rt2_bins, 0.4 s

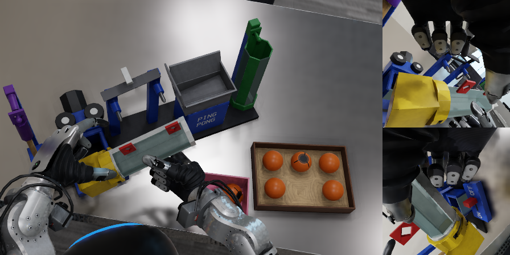R 311 -94 121, 59 65 48, -71 14 69, 46, tips 8 -74 140, 8 -139 138, 15 -88 86, 26 -93 78, 38 -100 70. L 310 -26 181, -13 -90 -43, 98 -17 5, 67, tips -3 63 132, -3 154 130, 11 95 81, 26 99 78, 41 103 69. Camera 2 12 865, 40 -24 -89, -34 -94 9

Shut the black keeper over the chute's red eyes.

0 144 128 122 131 132 129 255 128 128 128 128 128 128 128 128 128 128 128 128 128 128 128 128 128 128 127 129 128 56 128 128 128 128 128 128 128 128 128 128 128 128 128 128 128
